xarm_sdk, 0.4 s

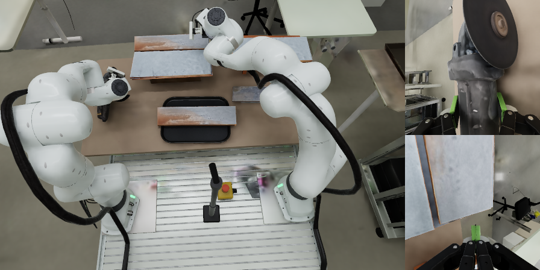R 744 -82 159, 57 -3 -82, 82 -4 57, 1. L 513 501 39, 44 50 -74, 0 -83 -56, 61. Camera -229 18 1069, 42 -1 -91, -6 -100 -2
right.set_servo_cartesian([744.4, -82.4, 159.5, 145.1, 0.1, 87.3])
right.set_gripper_position(8)
left.set_servo_cartesian([512.7, 500.9, 38.9, -142.9, -21.6, -15.6])
left.set_gripper_position(594)

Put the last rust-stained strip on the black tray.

right.set_servo_cartesian([744.6, -82.5, 159.4, 145.1, 0.1, 87.3])
right.set_gripper_position(5)
left.set_servo_cartesian([510.7, 499.4, 35.0, -143.3, -21.5, -15.5])
left.set_gripper_position(850)
